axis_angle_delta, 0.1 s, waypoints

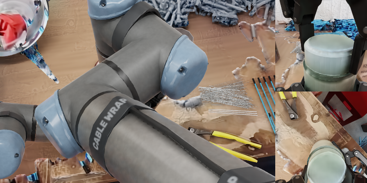R 517 169 104, 0 0 -100, -93 37 0, 66. L 519 154 46, 28 -91 -31, -95 -30 0, 70. Camera 139 31 743, 56 17 -81, 22 -97 -6

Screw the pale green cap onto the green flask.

right position: 0.1 0.0 0.0; rotation: 0.01 -0.01 -1.00 2.2; gripper: 2.6
left position: 0.0 0.0 0.0; rotation: 0.18 0.92 0.34 0.4; gripper: 2.9
